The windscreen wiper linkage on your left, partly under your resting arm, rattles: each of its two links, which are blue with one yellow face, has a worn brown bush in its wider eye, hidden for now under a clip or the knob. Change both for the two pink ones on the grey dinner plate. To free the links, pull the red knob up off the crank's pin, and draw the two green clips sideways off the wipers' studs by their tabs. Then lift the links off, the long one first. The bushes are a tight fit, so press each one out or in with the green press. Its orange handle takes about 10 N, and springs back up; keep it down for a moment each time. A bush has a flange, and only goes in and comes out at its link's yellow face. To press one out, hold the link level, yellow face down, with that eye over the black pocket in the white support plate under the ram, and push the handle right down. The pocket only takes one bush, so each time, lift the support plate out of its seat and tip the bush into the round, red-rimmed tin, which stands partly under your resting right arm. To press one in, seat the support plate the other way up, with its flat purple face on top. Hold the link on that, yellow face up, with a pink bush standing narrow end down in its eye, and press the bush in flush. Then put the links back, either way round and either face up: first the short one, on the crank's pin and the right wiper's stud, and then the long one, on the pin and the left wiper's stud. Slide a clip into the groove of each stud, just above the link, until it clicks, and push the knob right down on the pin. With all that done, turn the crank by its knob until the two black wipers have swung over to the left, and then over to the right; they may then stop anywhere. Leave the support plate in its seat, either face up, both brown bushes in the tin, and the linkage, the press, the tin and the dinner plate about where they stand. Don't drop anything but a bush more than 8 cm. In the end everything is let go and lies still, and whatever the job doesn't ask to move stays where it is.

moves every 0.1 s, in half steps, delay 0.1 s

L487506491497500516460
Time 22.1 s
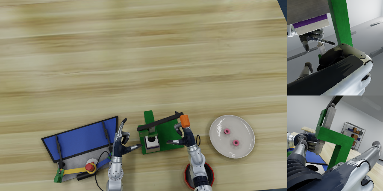C564 R521714322405471513523466591092e550723256 L487718318589483543454477586092e468723239

L475512483494502530460
L467512476492502542472
L465508478492500544493
L465506476492500544500
L463504478490500545500
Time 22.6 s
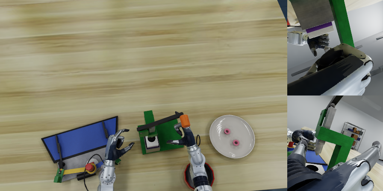C564 R521714322405471513523466591092e550723256 L482720314591506541462471588043e463722234

L459504478490498545500
L455506478491498547500
L453506479491498547500
L449506479491498547500
L449504479490498545500
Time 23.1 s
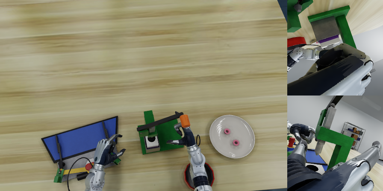C564 R521714322405471513523466591092e550723256 L473722308583541537475468591043e454717228

L447502479490496545500
L447500481491496547500
L445498481491496547500
L445496479491496547500
L445494477491496547500
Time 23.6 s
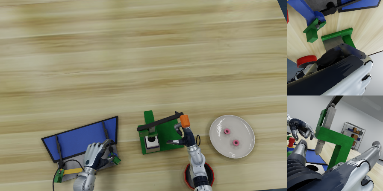C564 R521714322405471513523466591092e550723256 L464723303565569532487469594043e447711224

L447492479491494547500
L447490479489494547500
L449488479489494547500
L449486477489494547500
L451488477491494547500
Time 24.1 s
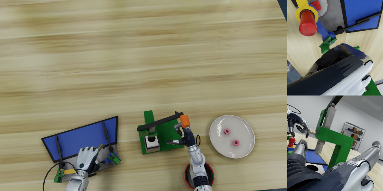C564 R521714322405471513523466591092e550723256 L456723298543587525495475597043e443705220

L451486477491494549500
L453488477491496549500
L453490479491496549500
L455496480490496545500
L457500486492498538500
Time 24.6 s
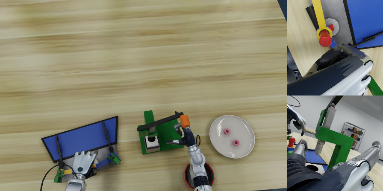C564 R521714322405471513523466591092e550723256 L449723291510598515503485599043e440699217

L461500490494498532500
L468498494497498524500
L474502495497498522500
L478504497497500522500
L480510497495502524500
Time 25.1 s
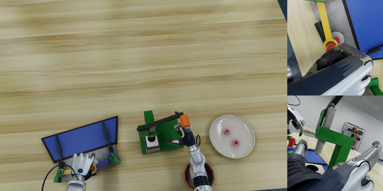C564 R521714322405471513523466591092e550723256 L446724290495599511507490599043e439696216

L482512497495500524500
L482508499497500520500
L484502501499498514500
L484496501501498510500
L484494501500496508500
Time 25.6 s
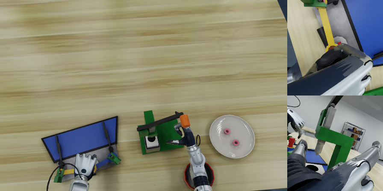C564 R521714322405471513523466591092e550723256 L445727289486599508511494599043e439696217

L484494501502496506500
L484494501502496506500
L486494503
L490496503
L494498500
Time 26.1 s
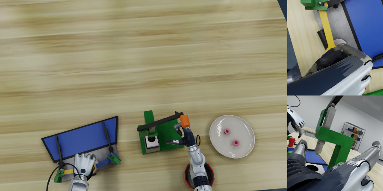C564 R521714322405471513523466591092e550723256 L444727289483598508510493599043e439696217

hold
hold
hold
hold
L500506500
L500512500
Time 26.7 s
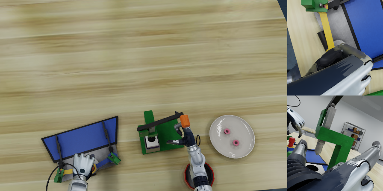C564 R521714322405471513523466591092e550723256 L443726289483598508509493599043e439696217

L502514500
L502516500
L504518500
L504516500
L504516500
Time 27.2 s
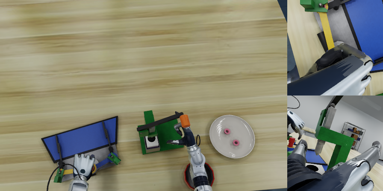C564 R521714322405471513523466591092e550723256 L443729289482598508509493599043e439696217

L504516500
L504516500
L504516500
L504518500
L504516500
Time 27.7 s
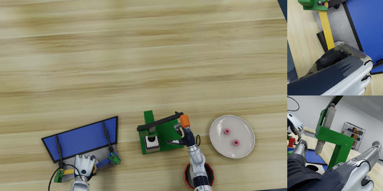C564 R521714322405472513523466591092e550723256 L443732289482598508509493599043e440697217

L504510500
L504504500
L504502502
L506502502
L506502500
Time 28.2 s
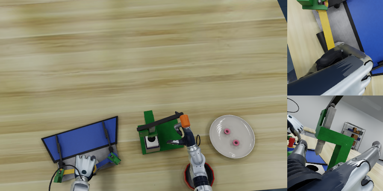C564 R521714322405472513523466591092e550723256 L442733289482598508509493599043e440698217

L504502500
hold
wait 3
L502500500498500498460
L500500500498500498460
L500500500500500498479
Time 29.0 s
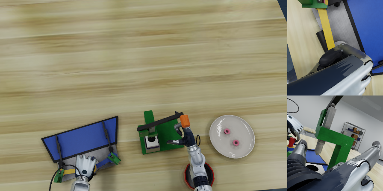C564 R521714322405472513523466591092e550723256 L443734289482598508509494599025e440698217

L500500500500502500479
L500500500500502500479
hold
hold
L500488500
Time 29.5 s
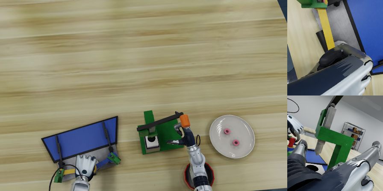C564 R521714322405472513523466591092e550723256 L443734289483598508509494599025e440698217

L500474500
L500466500
L500464500
L500464500
L500460500502502502490
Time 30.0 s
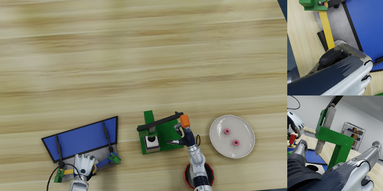C564 R521714322405472513523466591092e550723256 L443729289483598508510494599025e439696216

L483462483501504510490
L468468464497504516490
L461494450495500516490
L465516448497496514490
L472526458499494510490
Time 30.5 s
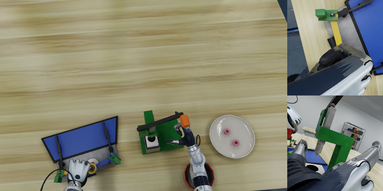C564 R521714322405472513523466591092e550723256 L439725282477597505511498599025e440691211

L484538459500496504490
L494552456504498496490
L499562452502498492490
L504560464502500494490
L507554476502502494490
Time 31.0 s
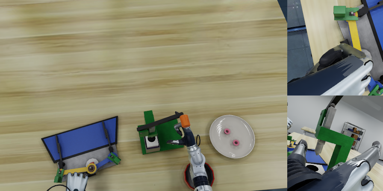C564 R521714322405472513523466591092e550723256 L436734273478597506509495600025e447693203

L507550480
L507544484500500494490
L507536486
L505530488500500496490
L503520490
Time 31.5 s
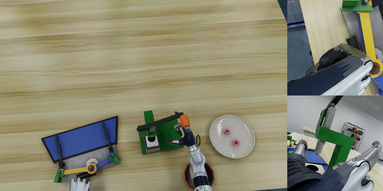C564 R521714322405472513523466591092e550723256 L438743270482598509509493599025e450696202

L502518492
L502518494
L502520496
L502522494
L502520494
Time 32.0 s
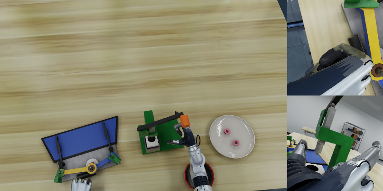C564 R521714322405472513523466591092e550723256 L438746270483598509510493599025e450697202

L502514494
L500508494
L500504496
L500504496
L502504496
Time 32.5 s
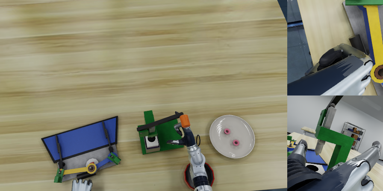C564 R521714322405472513523466591092e550723256 L438748270483598509510493599025e450698202

L502504496
L500502496
hold
hold
hold
hold
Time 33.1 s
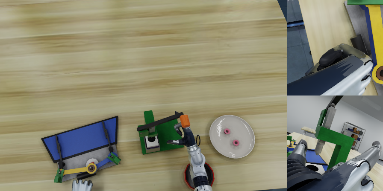C564 R521714322405472513523466591092e550723256 L438748269483598508510494599025e451698202

L500500500500500500520
L500500500500500500520
L500500500500500500516
hold
hold
hold
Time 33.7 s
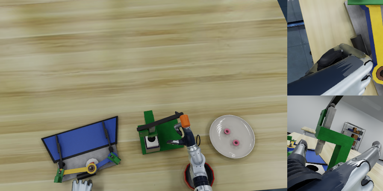C564 R521714322405472513523466591092e550723256 L438748269483598508509494599036e451698202

hold
L500484500
L500470500
L502456500
L502450502504500498500
L474460505504502500500
L442472509504502502500
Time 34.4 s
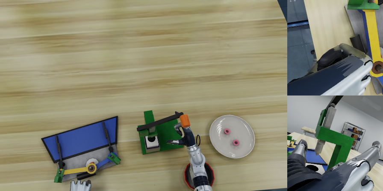C564 R521714322405472513523466591092e550723256 L437741268483598508509493599036e449694201

L446486507
L454494503492504496500
L460498500484512493500
L455474517485520483500
L454450531492520472500
